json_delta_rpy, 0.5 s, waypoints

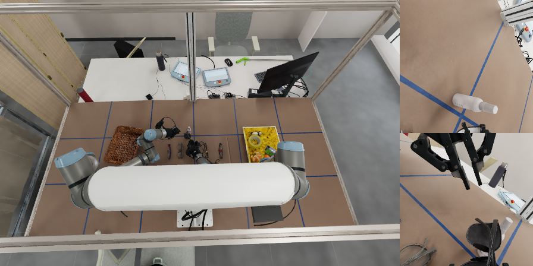R 483 19 101, 84 33 -43, 51 -74 44, 58. L 566 117 158, 41 -58 -70, 40 -58 71, 18. Camera -163 -16 1585, 45 -3 -89, -4 -100 1

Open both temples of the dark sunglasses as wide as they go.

{"right": {"position": {"x": 71.1, "y": 46.9, "z": 4.2}, "rotation": {"roll": -11.9, "pitch": -2.8, "yaw": 11.5}, "grip": 0.20}, "left": {"position": {"x": 0.0, "y": -0.2, "z": 0.3}, "grip": 0.20}}
